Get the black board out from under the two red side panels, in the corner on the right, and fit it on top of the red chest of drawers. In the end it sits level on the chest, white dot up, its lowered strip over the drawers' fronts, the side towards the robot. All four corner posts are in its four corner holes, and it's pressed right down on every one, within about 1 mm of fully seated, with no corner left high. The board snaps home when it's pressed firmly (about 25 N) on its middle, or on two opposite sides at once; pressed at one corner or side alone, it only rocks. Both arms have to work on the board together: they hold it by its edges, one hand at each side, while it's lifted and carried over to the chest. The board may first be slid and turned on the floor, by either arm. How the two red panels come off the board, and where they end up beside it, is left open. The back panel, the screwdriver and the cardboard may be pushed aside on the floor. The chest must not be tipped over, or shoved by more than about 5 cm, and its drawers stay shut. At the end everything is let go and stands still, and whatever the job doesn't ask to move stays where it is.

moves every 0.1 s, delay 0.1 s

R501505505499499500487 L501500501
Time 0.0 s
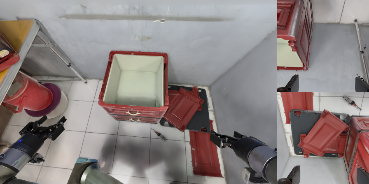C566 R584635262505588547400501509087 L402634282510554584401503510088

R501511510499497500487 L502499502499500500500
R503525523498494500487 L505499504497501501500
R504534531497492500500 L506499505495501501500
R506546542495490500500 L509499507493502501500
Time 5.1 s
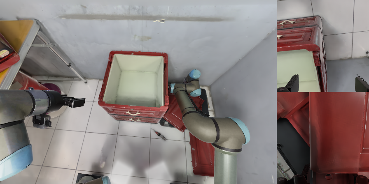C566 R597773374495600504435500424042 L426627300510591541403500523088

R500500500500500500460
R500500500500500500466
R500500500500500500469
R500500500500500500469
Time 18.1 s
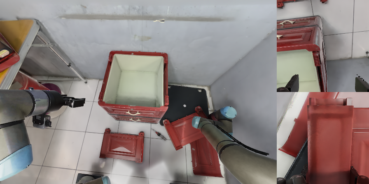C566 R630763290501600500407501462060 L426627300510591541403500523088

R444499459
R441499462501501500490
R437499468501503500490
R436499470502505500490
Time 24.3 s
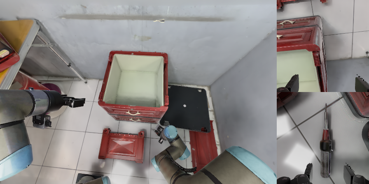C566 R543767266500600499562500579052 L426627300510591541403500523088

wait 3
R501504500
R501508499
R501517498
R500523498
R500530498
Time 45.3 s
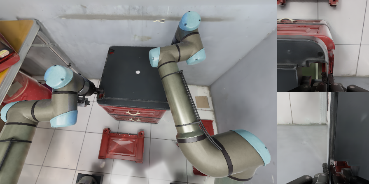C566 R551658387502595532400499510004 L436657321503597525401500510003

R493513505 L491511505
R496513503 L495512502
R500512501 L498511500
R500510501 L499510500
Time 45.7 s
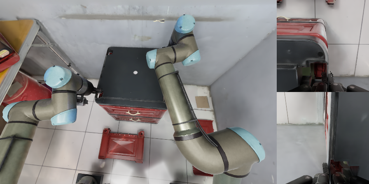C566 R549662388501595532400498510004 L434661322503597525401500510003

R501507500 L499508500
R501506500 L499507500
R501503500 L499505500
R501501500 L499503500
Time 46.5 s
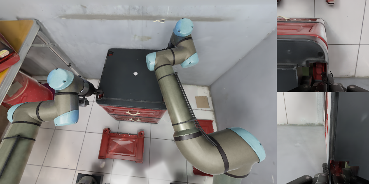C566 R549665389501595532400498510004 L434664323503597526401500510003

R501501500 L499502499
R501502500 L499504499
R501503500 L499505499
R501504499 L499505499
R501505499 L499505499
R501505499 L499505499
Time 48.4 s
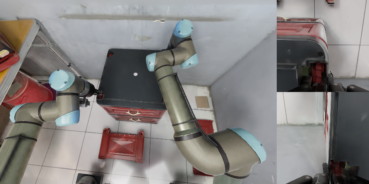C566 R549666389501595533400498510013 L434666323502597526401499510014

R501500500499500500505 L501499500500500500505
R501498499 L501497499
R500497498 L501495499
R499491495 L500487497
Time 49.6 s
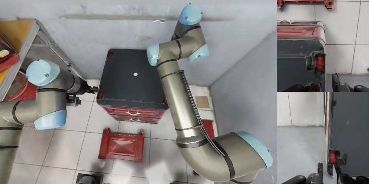C566 R549647382502595531401498510019 L434645317502597525401499510020

R499494498 L499495499
hold
hold
hold
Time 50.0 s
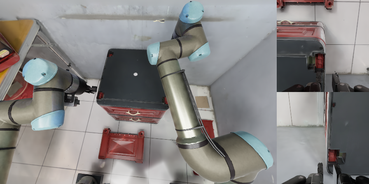C566 R549646381501595531401498510019 L434644317502597525401499510020

hold
hold
hold
hold
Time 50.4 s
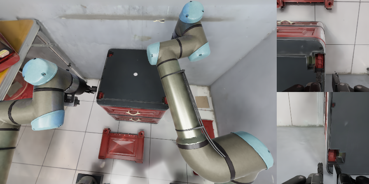C566 R549645381501595532401498510019 L433644317502597525401499510020

hold
hold
hold
hold
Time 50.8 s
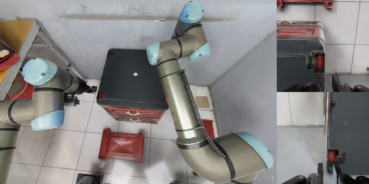C566 R549645381501595532401498510019 L433644317502597525401499510020

hold
hold
hold
hold
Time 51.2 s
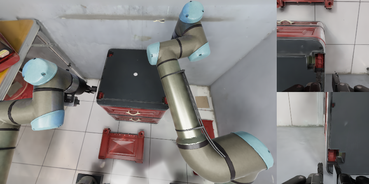C566 R549645381501595532401498510019 L433644317502597526401499510020

done
